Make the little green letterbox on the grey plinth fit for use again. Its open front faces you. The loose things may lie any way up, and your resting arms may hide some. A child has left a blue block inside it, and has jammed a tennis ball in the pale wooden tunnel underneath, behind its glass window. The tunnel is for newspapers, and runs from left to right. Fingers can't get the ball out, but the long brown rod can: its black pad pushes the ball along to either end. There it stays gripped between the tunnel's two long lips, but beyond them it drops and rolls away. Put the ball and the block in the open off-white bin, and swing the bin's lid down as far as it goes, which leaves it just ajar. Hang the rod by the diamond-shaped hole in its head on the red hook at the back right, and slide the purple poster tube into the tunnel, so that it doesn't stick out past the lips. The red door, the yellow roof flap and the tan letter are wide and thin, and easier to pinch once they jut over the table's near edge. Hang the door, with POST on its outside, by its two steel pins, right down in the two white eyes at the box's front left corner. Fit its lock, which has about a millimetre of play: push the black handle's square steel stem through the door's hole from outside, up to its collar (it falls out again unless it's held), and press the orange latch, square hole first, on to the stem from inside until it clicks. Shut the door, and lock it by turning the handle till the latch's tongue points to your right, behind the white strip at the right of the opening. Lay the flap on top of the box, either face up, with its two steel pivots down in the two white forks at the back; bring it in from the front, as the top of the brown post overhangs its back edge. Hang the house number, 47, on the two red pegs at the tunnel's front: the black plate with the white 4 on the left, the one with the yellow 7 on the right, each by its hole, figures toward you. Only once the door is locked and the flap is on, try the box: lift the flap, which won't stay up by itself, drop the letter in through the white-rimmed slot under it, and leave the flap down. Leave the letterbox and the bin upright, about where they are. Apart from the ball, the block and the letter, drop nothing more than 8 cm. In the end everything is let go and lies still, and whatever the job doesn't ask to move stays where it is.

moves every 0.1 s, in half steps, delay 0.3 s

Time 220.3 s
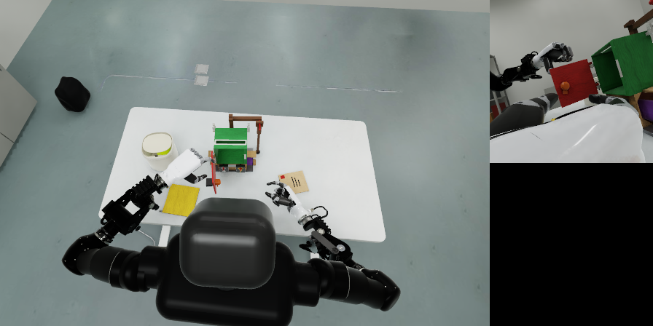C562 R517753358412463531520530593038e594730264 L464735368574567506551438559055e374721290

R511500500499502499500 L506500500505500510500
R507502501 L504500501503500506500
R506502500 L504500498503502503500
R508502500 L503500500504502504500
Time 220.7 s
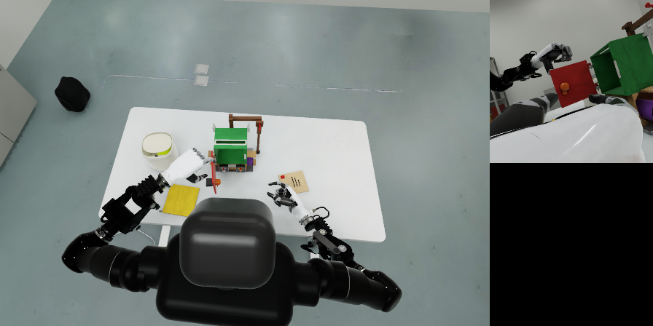C562 R519753358413463532521531593038e595729263 L464735369569572509557439556055e374720292

R508502500500502500500 L503502500505500507500
R507502501
R504502501
hold
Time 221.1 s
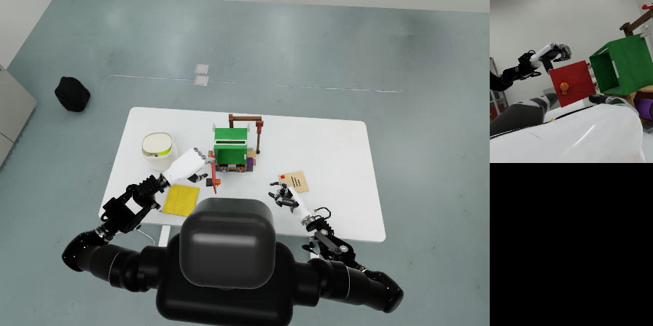C562 R520753358413463533521532592038e595728263 L465735369566574511559440554055e374720293

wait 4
L511500500
L524500498
L523496499
L524494500
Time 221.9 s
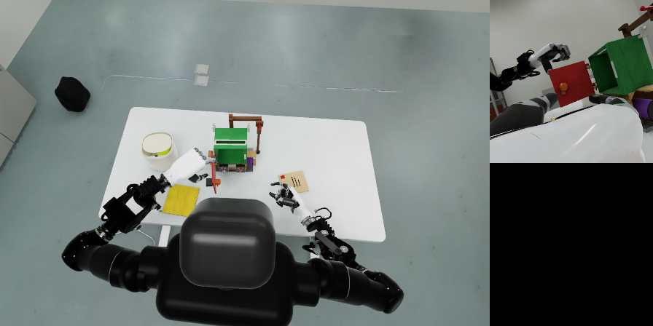C562 R521753358413463533522532592038e595728262 L465735369565575511560440553055e375720293

L527496500
L527494500
L527496503
L530498506
